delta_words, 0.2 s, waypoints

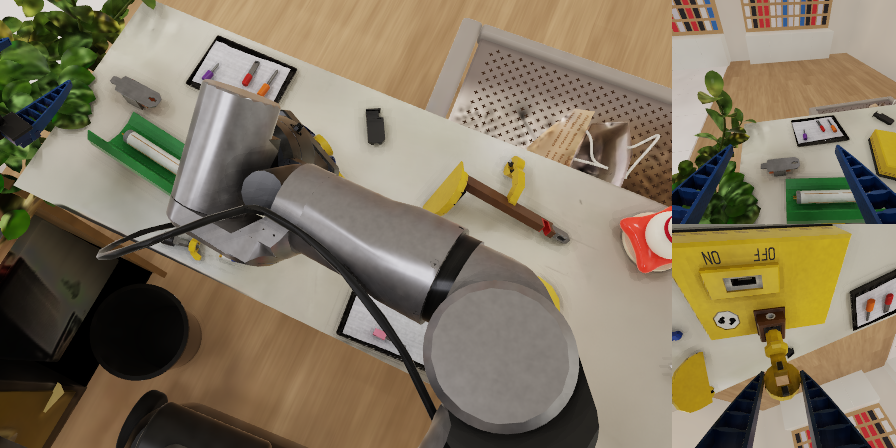R -21 622 295, 26 86 44, -64 -19 74, 35. L -374 538 362, 56 28 78, 82 0 -58, 101. Camera 758, 0 96 29, 100 0 0

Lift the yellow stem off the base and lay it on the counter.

R right 1 up 16 away 1 tipaway 0 close 35 L right 20 down 7 near 5 tipaway 3 cw 7 tipleft 5 close 41
